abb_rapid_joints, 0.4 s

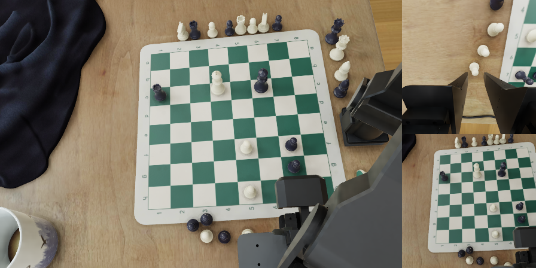R joints 56 88 52 -54 0 55, 134 201 52, 0 0 -100, 2 -100 0, 24. Camera 221 204 563, 9 -35 -93, -99 1 -10
MoveAbsJ [56.2,87.6,51.7,-54.4,0.1,55.3], vmax, fine, tool0;
g_MoveTo 24.5;

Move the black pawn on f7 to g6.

MoveAbsJ [52.7,85.2,50.4,-55.1,-0.2,51.5], vmax, fine, tool0;
g_MoveTo 24.7;
